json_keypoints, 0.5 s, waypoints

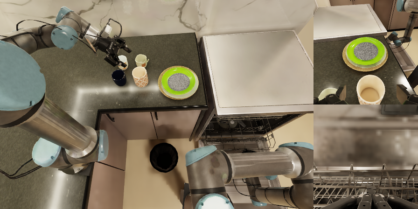R 459 -629 329, 56 20 -81, -34 94 0, 0. L 502 205 1045, 11 -69 -72, -99 -16 0, 87. Camera 33 -155 1662, 40 21 -89, 33 -94 -7
{"right": {"points": [392.6, -652.9, 425.9, 462.9, -638.2, 329.2, 455.9, -619.0, 329.2]}, "left": {"points": [488.2, 287.4, 1130.8, 448.7, 196.1, 1044.7, 554.8, 213.4, 1044.9]}}

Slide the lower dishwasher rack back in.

{"right": {"points": [431.7, -636.6, 425.0, 501.6, -621.5, 328.2, 494.8, -602.7, 328.2]}, "left": {"points": [488.2, 287.5, 1130.7, 448.7, 196.2, 1044.7, 554.8, 213.5, 1044.9]}}
